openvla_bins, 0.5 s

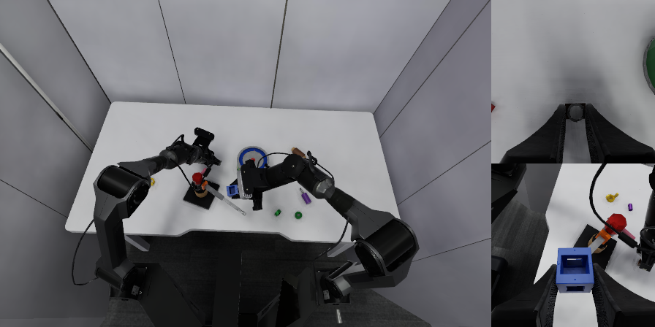R -29 82 791, -72 32 61, -15 -94 32, 29. L -142 -27 1026, 20 4 98, 90 38 -20, 16. Camera 936, 2 -49 -87

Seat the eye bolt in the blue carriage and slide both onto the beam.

128 128 128 128 128 128 0 153 115 32 147 143 174 0
